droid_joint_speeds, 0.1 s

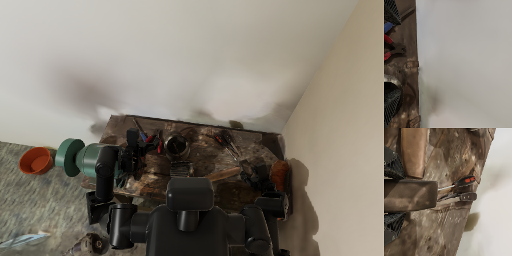R joints 26 -16 -22 -150 3 66 43, 368 -303 77, 71 26 -65, 37 -93 3, 47. L joints -19 31 15 -135 110 83 69, 484 227 267, 86 -17 -48, -19 -98 0, 95. Camera -141 -29 1297, 54 3 -84, 3 -100 -1

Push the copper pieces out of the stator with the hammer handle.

[0.11, 0.01, -0.01, -0.23, -0.58, 0.33, -0.84, 0.96, 0.00, 0.00, 0.00, 0.00, 0.00, 0.00, 0.00, 0.00]
